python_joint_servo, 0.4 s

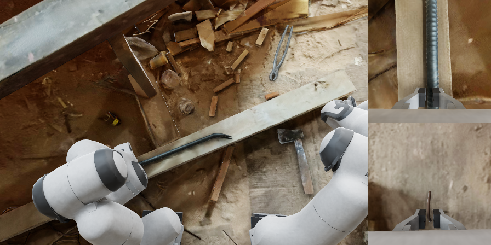R joints -26 43 -8 -117 13 158 84, 466 -554 35, -2 1 -100, -99 -12 2, 11. L joints 33 19 -7 -171 -12 191 -29, 243 368 74, 0 0 -100, 93 38 0, 11. Camera 152 14 1317, 24 11 -97, 5 -99 -10
right.servo_j([-0.459, 0.758, -0.131, -2.036, 0.225, 2.755, 1.475])
right.gripper.move(0.011)
left.servo_j([0.575, 0.336, -0.116, -2.991, -0.204, 3.337, -0.504])
left.gripper.move(0.011)

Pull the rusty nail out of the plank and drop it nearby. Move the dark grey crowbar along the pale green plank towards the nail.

right.servo_j([-0.434, 0.660, -0.161, -2.079, 0.215, 2.698, 1.483])
right.gripper.move(0.035)
left.servo_j([0.539, 0.334, -0.093, -2.965, -0.225, 3.292, -0.517])
left.gripper.move(0.038)
